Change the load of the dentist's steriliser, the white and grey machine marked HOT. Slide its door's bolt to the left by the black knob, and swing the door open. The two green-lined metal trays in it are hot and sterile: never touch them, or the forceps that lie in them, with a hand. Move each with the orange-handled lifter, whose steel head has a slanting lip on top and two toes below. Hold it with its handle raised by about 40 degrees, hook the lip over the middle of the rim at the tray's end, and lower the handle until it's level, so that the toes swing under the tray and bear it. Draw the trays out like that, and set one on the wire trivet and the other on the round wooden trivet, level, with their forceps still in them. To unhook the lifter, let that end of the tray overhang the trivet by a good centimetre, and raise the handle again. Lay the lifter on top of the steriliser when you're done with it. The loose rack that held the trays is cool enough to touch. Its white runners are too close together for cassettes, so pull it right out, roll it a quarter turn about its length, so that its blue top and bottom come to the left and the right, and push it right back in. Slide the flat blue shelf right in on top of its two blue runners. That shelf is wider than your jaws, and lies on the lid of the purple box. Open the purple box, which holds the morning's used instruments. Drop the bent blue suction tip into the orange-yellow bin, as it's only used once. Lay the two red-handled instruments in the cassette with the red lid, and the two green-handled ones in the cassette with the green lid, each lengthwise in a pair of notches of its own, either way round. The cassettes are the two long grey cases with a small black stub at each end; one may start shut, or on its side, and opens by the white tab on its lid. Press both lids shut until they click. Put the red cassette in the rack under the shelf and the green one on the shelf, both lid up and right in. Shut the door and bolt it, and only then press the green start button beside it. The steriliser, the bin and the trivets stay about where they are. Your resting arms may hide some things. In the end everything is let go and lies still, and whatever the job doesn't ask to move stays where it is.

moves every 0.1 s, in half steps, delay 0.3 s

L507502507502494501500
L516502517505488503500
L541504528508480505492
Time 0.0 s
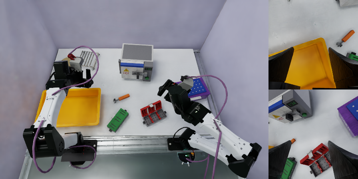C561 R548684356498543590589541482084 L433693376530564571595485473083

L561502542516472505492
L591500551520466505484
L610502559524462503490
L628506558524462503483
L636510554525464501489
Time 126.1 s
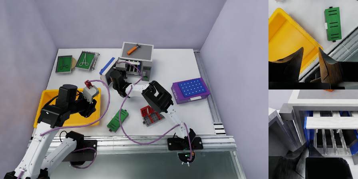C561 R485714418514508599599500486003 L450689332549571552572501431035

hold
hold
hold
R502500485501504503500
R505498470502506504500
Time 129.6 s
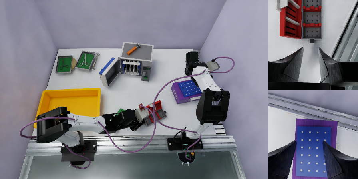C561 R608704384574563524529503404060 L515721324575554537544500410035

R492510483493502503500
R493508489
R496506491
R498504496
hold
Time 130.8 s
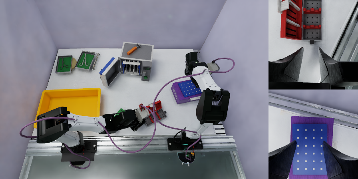C561 R608705381573565520526500404060 L516721324576554537544500410035

R572536528502494497500 L528530508504502490500
R565538521499496497500 L521532508503502492500
R554536519 L513536506500502496500
R535536512 L503534502500502500500
R522536506499496497500 L496534500498502503500
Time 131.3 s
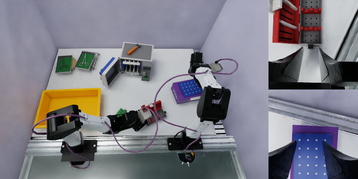C561 R617710386573565521526502404060 L520728325576553537544500410035

R513530501 L492524497
R510528499497498498500 L490516496
R509520496 L490510496
R509512496 L490510496
R509508496 L490510496
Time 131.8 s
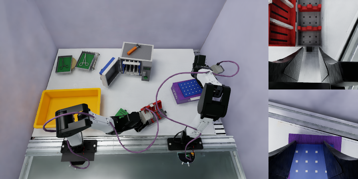C561 R620715386573565521527501404060 L521733325576554537544500410035

R509506496 L490510496
R509506496 L490512496
R509506496 L489510498
R508506495 L491510499
R504504498 L494506501
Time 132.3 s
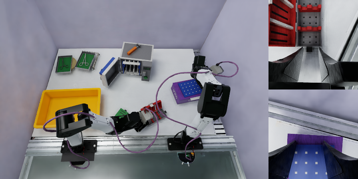C561 R620717387573565521527501404060 L521733325576554537544500410035

hold
hold
hold
R500502496
R500502496
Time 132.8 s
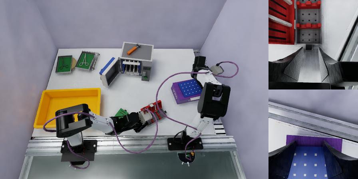C561 R621717386573564521528500404060 L520734325576554536543499410035

R500502496
R500502496
R500502496
R500502496
hold
R493506493499504502500 L500500500500500500464
R485510491 L500500500500500500464
R469512490 L500500500500500500478
R454512488 L500500500500500500487
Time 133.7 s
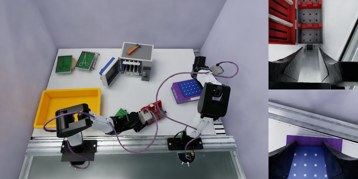C561 R621717386574564522528500404060 L520734325576554536543500410029

R437514487496504502500 L501500498500500500487
R426514487494502506500 L501500498500500500487
R415516490495500508500 L500498496500506500490
R415516492495498511500 L498496492500512500490
R415516497497496512500 L497494486500526500490
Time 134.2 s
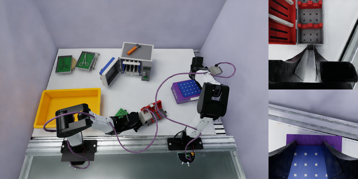C561 R619717386577561520524501403060 L520734325576554536543500410014

R416516499496496514500 L495490481499538502490
R429518501495494516500 L495490481499534502490
R442518502495494516500 L494490480499534502490
R452520501492494516500 L494490475500534500490
R456520503493494515500 L492488474500538500490
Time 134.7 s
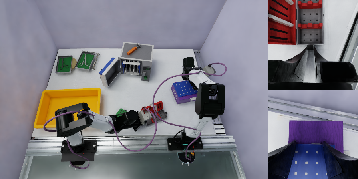C561 R609716385579558519523501403060 L519734326579555529534500406014

R452520505493494515500 L490488475500540500490
R455518508493494515500 L489488477500540500490
R458514507493492515500 L488490478500540500490
R459512505496492514500 L488490478498540499490
R460510508496492514500 L488490478498540499490
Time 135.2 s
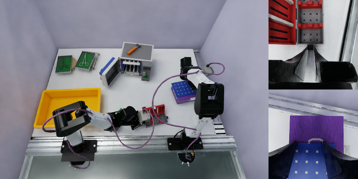C561 R608716385579559519523501403060 L518734324582555516519500402014

R460510508496492514500 L487490480500544500490
R461510506496492514500 L484492483499546502490
R460510508496492514500 L487494487499542502490
R460510508496492514500 L490498489499538502490
R464510508497492512500 L496498491500530500490
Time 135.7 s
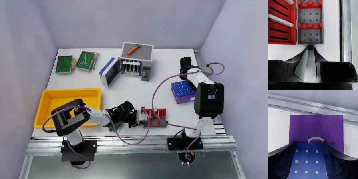C561 R608716385579559518522501403060 L516734324584554500499500400014

R478510505496494510500 L501500491499522502490
R492510502499498506500 L501500491497516501490
R496510502 L501500491496510502490
R496510502 L498500492496508502490
R496510502 L498500492495506504490
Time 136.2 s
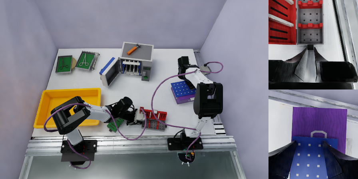C561 R603716385575562520526500403060 L515734324583554487484502401014

R496510502 L500500493495506504490
R496510502 L500502493495504504490
R496508502 L500500493
R496508502 L500500493
R496508502 L499500494
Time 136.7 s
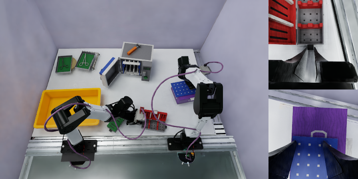C561 R603716385575563520526500403060 L514734324583554485481502402014

R496510502 L500500496
R496508502
R497510501
R497510501
R496514502
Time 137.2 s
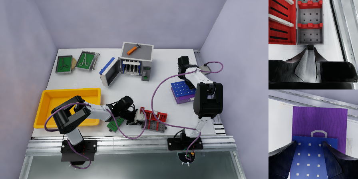C561 R603716385575563520526500403060 L514734323582555483480500402014

R493520503
R485522505
R478524505
R472524506
R467524508
R468524506
R472524504499500506500
R473524502497500508500
R476514501497498508500
R477504502499498506500
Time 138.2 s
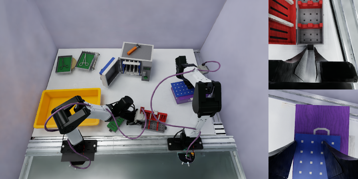C561 R601716386576561520525500403060 L514734323582555483480500402014

R481504500499498506500
R486506500499498506500
R491506499
R493504500
R493504500
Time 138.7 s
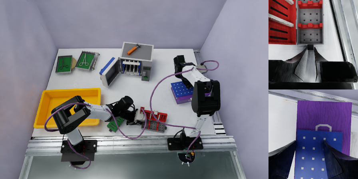C561 R599716387575563520525500403060 L514734323582555483480500402014

R493504500
R493504500
R493504500
R493504500
R493504500
R493504500
R493504500
R494504501
R496504500
R496504500
R496504500
